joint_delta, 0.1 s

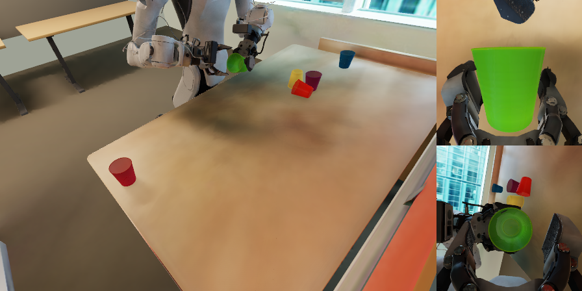R joints -99 -68 112 -123 2 6 71, 361 -194 262, 55 79 -27, 19 -43 -88, 90. L joints 75 -87 -55 -111 71 -37 -55, 340 -126 214, 26 -83 -49, -96 -25 -9, 71. Camera 985 -779 616, -59 46 -67, 67 74 -8

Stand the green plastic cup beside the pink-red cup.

R490491487492488495488501 L500500500500500500500490
